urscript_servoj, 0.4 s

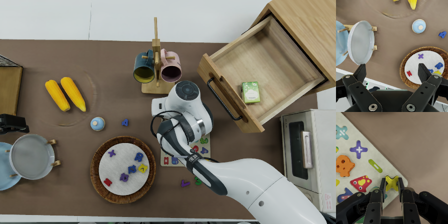R joints 10 37 22 -91 3 121 -106, 559 -8 25, -18 18 -97, 70 71 0, 25. L joints 1 -5 -2 -94 1 82 -19, 489 418 355, -10 1 -100, 35 -94 -4, 87. Camera 481 -15 859, 15 0 -99, 1 -100 0
servoj([0.1786, 0.6377, 0.3893, -1.5884, 0.0477, 2.1048, -1.8517]) # right
rq_move(183) # right
servoj([0.0183, -0.0942, -0.0323, -1.6421, 0.0236, 1.4340, -0.3240]) # left
rq_move(2) # left

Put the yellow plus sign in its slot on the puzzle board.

rq_move(140) # right
rq_move(0) # left
